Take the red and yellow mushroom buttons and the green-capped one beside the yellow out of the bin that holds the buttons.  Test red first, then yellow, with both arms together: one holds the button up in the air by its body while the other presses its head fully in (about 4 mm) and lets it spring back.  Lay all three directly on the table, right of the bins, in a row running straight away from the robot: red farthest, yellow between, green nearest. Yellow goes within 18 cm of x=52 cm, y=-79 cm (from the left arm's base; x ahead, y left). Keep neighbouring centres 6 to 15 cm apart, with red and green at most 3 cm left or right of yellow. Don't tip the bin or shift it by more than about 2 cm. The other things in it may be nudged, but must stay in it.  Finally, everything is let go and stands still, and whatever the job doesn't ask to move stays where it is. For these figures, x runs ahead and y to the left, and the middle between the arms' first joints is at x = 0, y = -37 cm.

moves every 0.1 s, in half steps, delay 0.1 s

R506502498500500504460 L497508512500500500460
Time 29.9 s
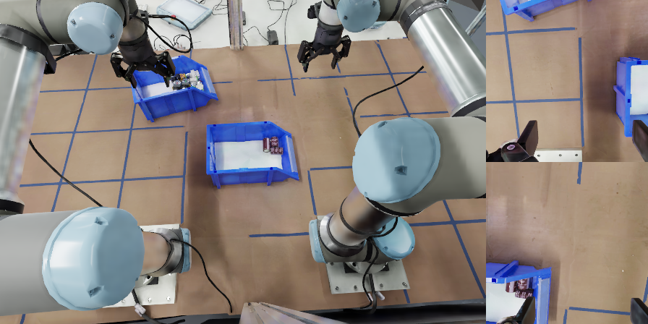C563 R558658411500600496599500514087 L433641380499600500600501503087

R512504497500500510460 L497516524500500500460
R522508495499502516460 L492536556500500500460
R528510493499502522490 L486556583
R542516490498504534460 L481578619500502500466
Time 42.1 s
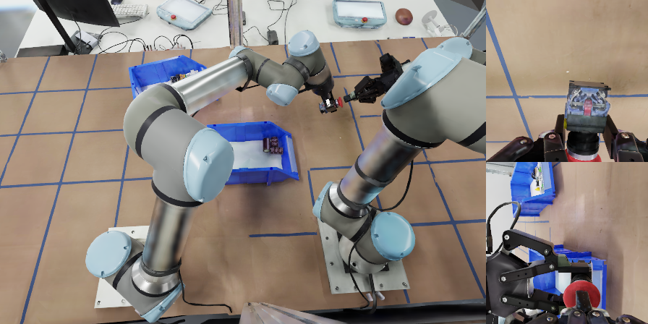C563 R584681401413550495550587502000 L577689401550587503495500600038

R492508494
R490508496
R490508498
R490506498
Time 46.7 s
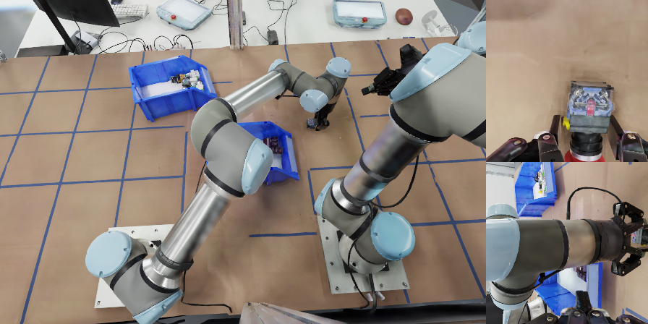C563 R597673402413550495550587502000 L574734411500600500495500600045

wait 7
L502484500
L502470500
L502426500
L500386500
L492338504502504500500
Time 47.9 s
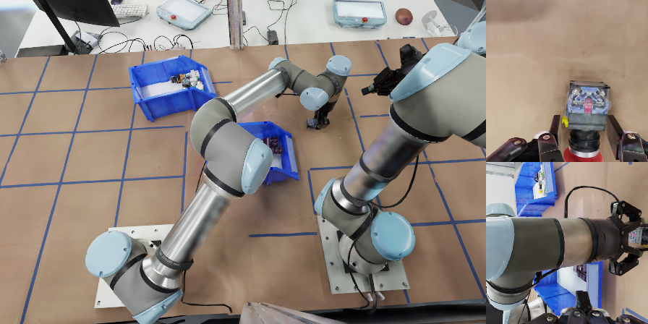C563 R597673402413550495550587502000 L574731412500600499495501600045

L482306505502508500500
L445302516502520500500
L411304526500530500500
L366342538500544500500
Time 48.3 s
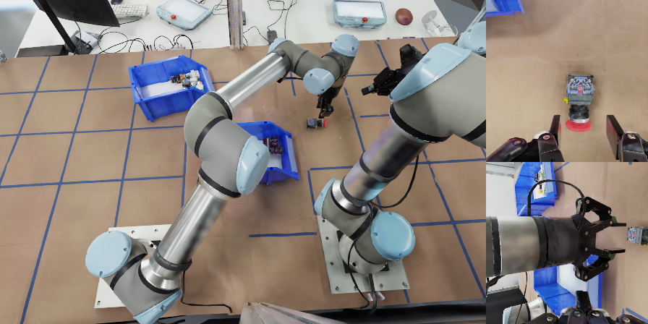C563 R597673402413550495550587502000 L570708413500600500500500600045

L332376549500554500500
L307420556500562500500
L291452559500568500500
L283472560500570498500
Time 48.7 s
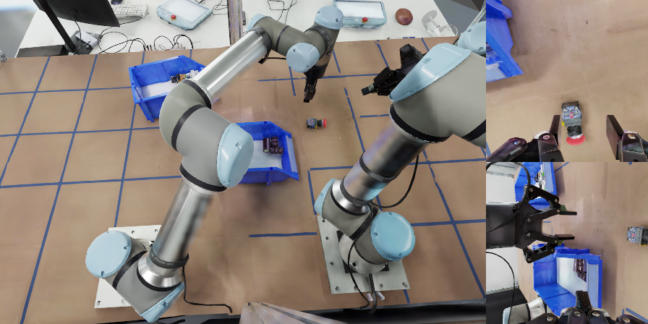C563 R597673402413550495550587502000 L553695419500600500520500598045

L279484562500572498500
L277492562500572498500
L277494562500574500500
L277496562500574500500
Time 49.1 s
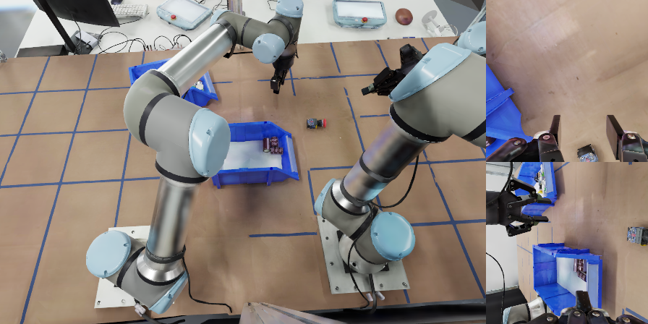C563 R597673402413550495550587502000 L527692427500600500548500588045

L277496562500574500500
L275496564500574500500
L275496564500574500500
L275496564500574500500
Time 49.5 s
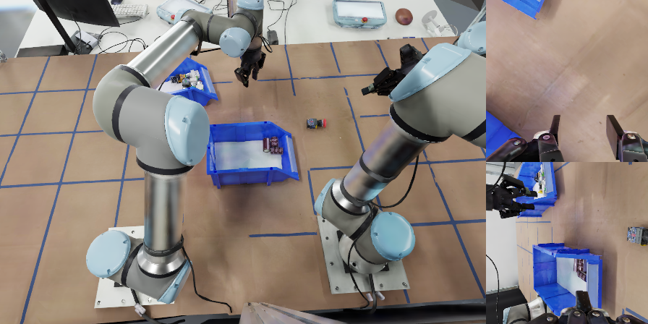C563 R597673402413550495550587502000 L500692435500600499572500569045

L275496564500574500500
L275496562500574500500
L275496562500574498500
L277500562500572498500
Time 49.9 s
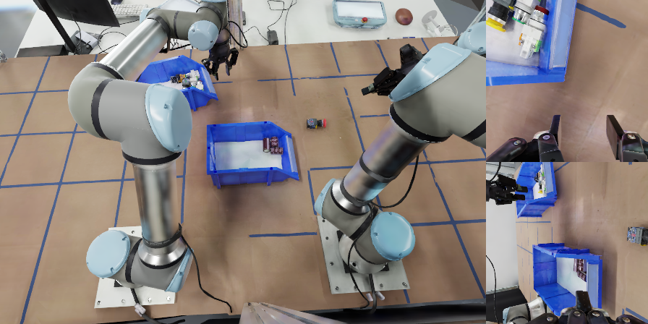C563 R597673402413550495550587502000 L469692444500600499592500540045

L277502562500572498500
L295540557500566500500
L314574552500560500500
L364608540500546500500
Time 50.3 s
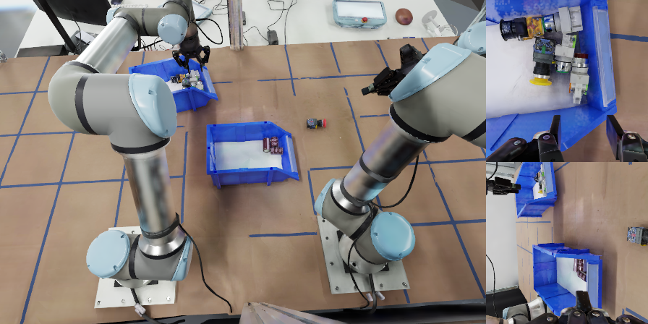C563 R597673402413550495550587502000 L444694451500600500599500512045

L407632524500530500500
L445618514500518500500
L472598505500510500500
L486566501
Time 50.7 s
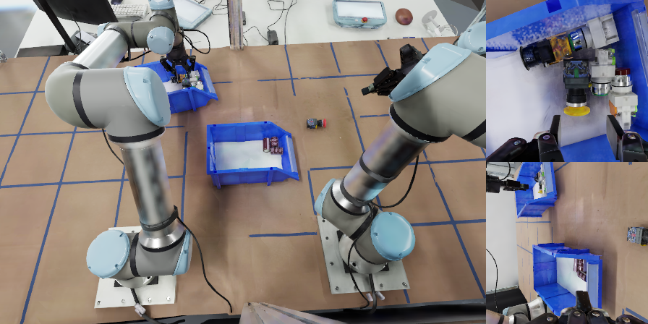C563 R597673402413550495550587502000 L433707454500600500600500500045

L494542500
L498524498
L498514498
L500508498
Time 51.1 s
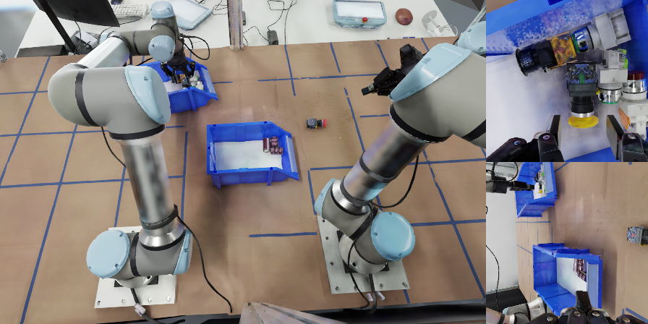C563 R597673402413550495550587502000 L432713455500600500600500498045

L500504498
hold
hold
hold
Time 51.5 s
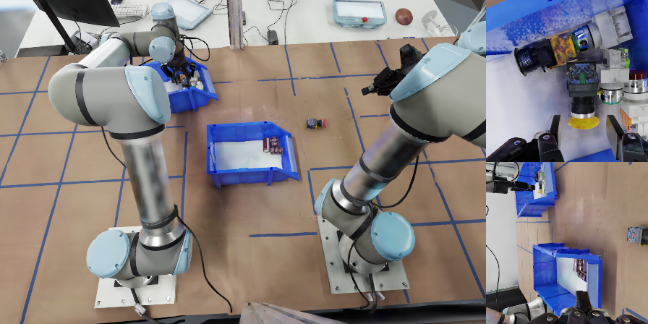C563 R597673402413550495550587502000 L432714454500600499600500498045

hold
L500504504
L502510510500496500500
L501516516
L503520520
L503522522500494500500
L505522522
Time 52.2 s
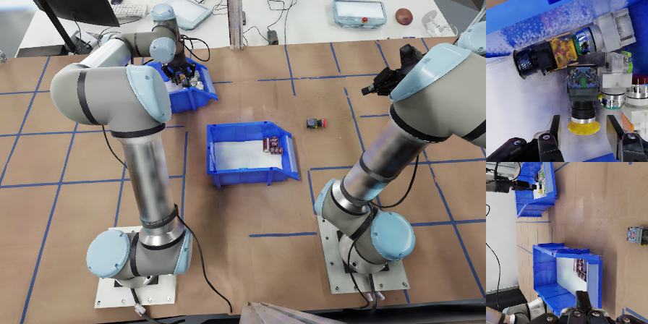C563 R597673402413550495550587502000 L432715456500600499600500499045

L505524518
L503524512
L504526508
L502526506
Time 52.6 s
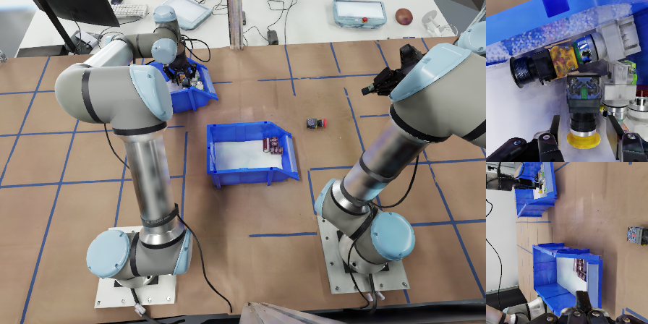C563 R597673402413550495550587502000 L432719458500600499600500501045

L502522504
L500518502
L494514502
L486510499
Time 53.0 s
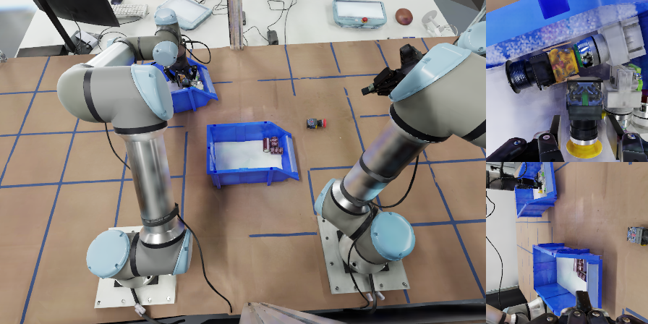C563 R597673402413550495550587502000 L432721458500600499600500501045

L480508499
L474508501
L480512501
L486516501
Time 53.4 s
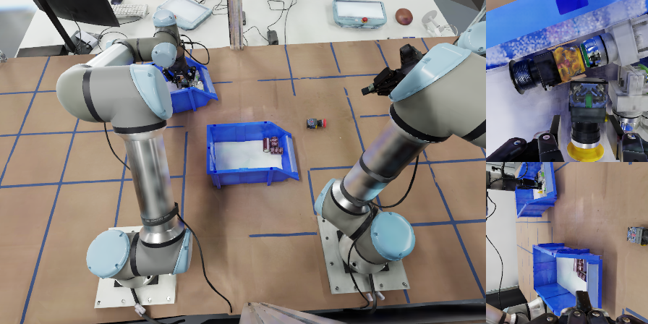C563 R597673402413550495550587502000 L430722458500600499600500501046

L494522500
L498526500
L500522500
L500516500
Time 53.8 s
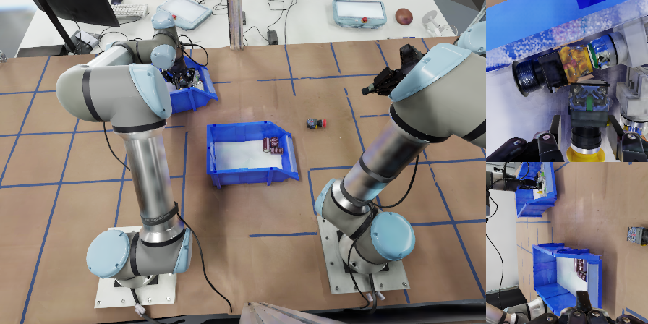C563 R597673402413550495550587502000 L429725458500600499600500501046

L500510502502500500460
L500506502502500500460
L500502502500500500460
hold
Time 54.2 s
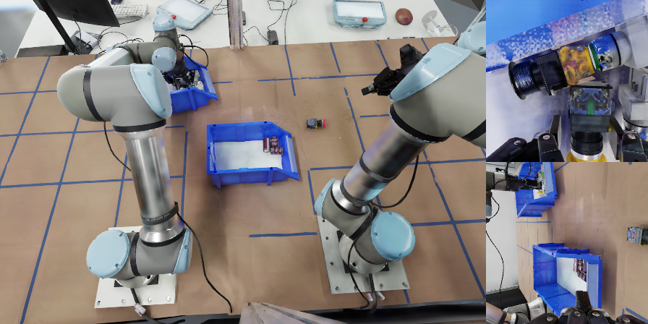C563 R597673402413550495550587502000 L429726458500600499600500501041

L500498500500500500462
L500498500500500500462
L500498500500500500462
hold
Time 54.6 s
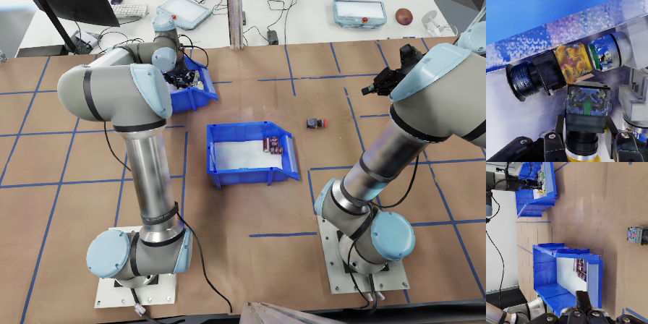C563 R597673402413550495550587502000 L429726458500600499600500501038

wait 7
L500484500
L500470500
L500428500
L500392502
L504348500
L508316498500498500490
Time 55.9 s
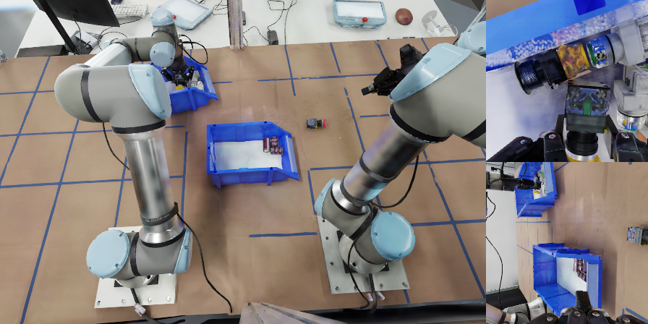C563 R597673402413550495550587502000 L429720458500600499600500501038

L541310484498488496490
L573312471494478494490
L620354451490464490490
L657392437489452487490
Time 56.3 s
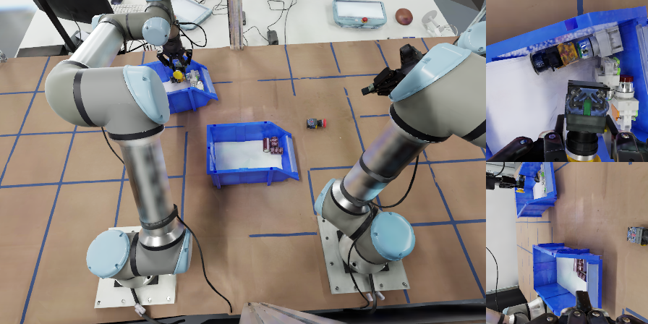C563 R597673402413550495550587502000 L433698457501600498600499505038

L683434426487444485490
L700464421485440483490
L708482417485436483490
L712494413483436483490
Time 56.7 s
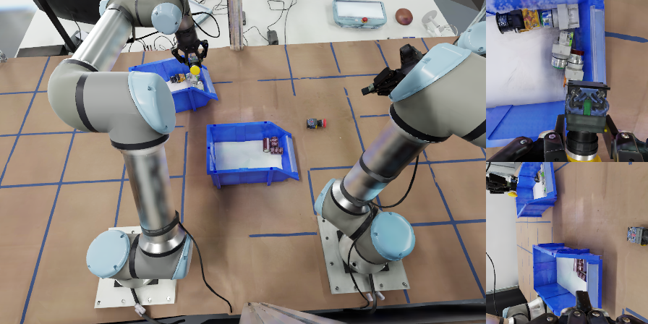C563 R597673402413550495550587502000 L453688449508599494596494527038

L714498413483436483490
L716500411483436483490
L716502413483436483490
L716502413483436481490
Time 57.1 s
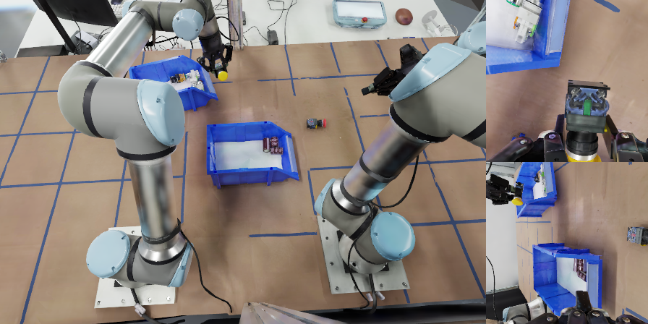C563 R597673402413550495550587502000 L482688438518598490583490555038

L714502413483436481490
L714502413483434481490
L714502413483434483490
L714502413483434483490
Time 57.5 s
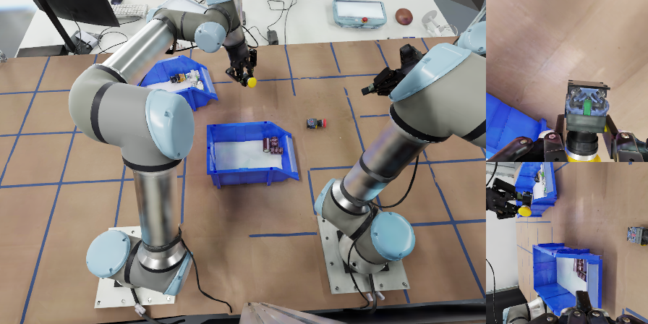C563 R597673402413550495550587502000 L508688428529595490564489576038

L714502413483436483490
L714502413483436481490
R492504500 L714504413483436481490
R482510499 L714508411483436481490
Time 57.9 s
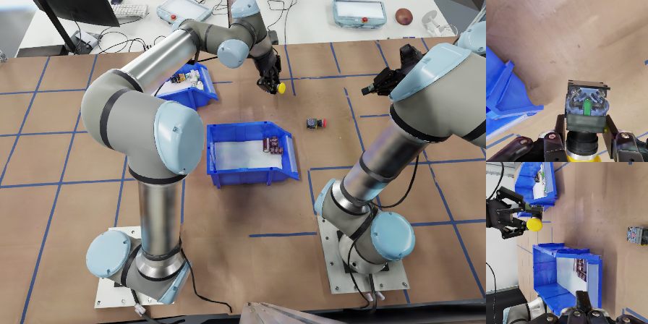C563 R597673402413550495550587502000 L530688419537593493543490590038

R466520498 L712508413483436483490
R450528498 L708508415483438483490
R440534497 L681508426485446485490
R434538497 L655506435487454487490
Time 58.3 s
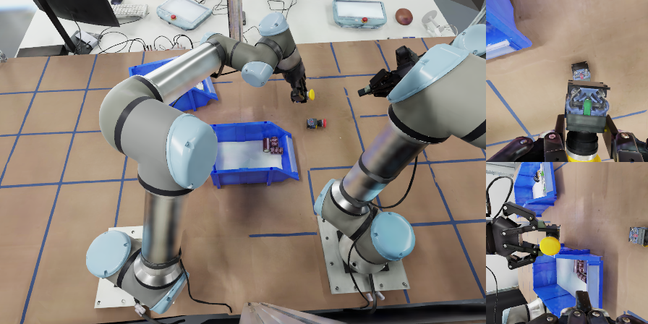C563 R593675402413550495550587502000 L558688408545589498514495599038

R440534497 L626504448488462489490
R450530498 L606506457490470492490
R464520498 L573506469494478494490
R478512497 L547506480496486496490
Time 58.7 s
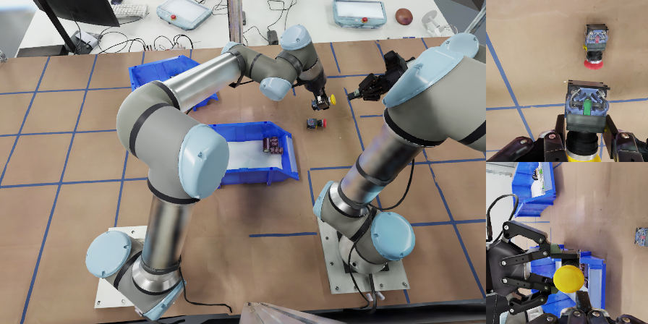C563 R587679401413550495550587502000 L572688403549587502500499600038

R488506497 L527504489498492498490
R494502498 L514504495
L508504496
L504504498
